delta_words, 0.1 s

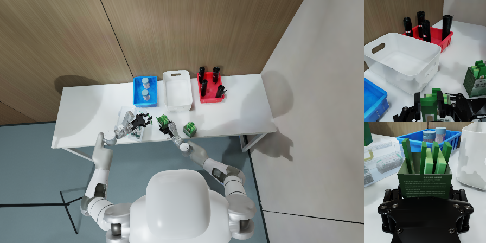R -139 1234 502, -56 25 79, 82 0 58, 66. L -223 1060 483, 73 27 63, 66 0 -75, 23. Camera 1286, -1 92 39, 100 1 0

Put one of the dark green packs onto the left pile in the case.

R right 0 close 4 L left 26 down 11 away 6 tipnear 5 ccw 5 tipleft 5 close 2
